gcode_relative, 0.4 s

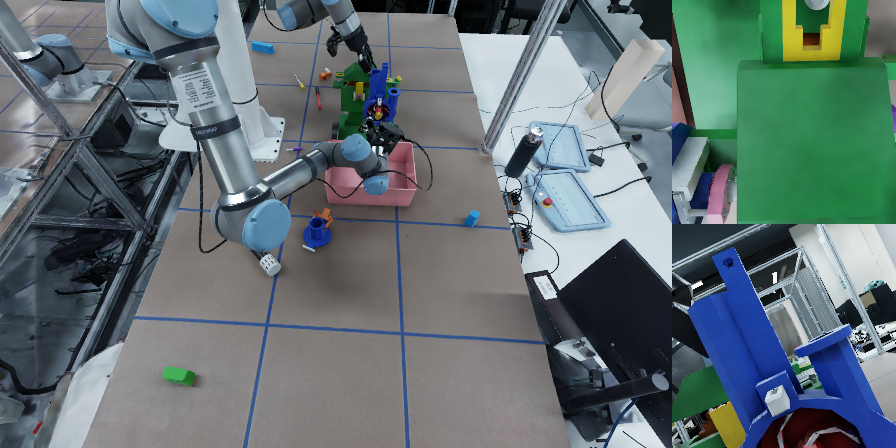R 512 -119 221, 3 100 1, 90 -2 -44, 46. L 491 60 291, 51 -2 -86, 2 100 -1, 53. Camera 420 -1132 1012, -3 57 -82, 100 5 0

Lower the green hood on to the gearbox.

T1 G91 G1 X0.0 Y0.0 Z0.0 A0.0 B0.0 C0.0 S44.8
T2 G91 G1 X0.2 Y0.2 Z1.0 A0.0 B-0.2 C0.0 S13.3
